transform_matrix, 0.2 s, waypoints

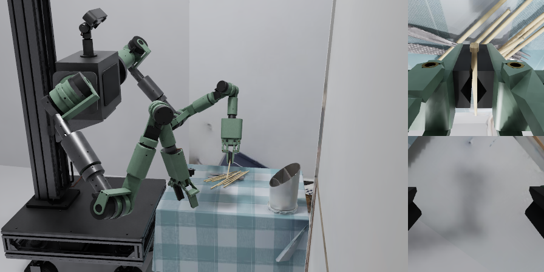R 408 -449 176, 27 1 -96, 61 -78 16, 75. L 517 179 68, 0 -50 -86, 100 -2 1, 4. Camera 599 -1777 901, -10 93 -34, 99 10 0
right matrix: 0.745 0.611 0.268 0.408 0.631 -0.775 0.015 -0.449 0.217 0.159 -0.963 0.176; gripper: 0.075
left matrix: 0.027 1.000 -0.001 0.517 0.864 -0.024 -0.503 0.179 -0.503 0.013 -0.864 0.068; gripper: 0.004

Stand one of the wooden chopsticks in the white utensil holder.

right matrix: 0.744 0.611 0.270 0.408 0.631 -0.775 0.015 -0.449 0.219 0.159 -0.963 0.176
left matrix: 0.146 0.989 0.038 0.533 0.856 -0.107 -0.505 0.161 -0.495 0.106 -0.862 0.137; gripper: 0.000
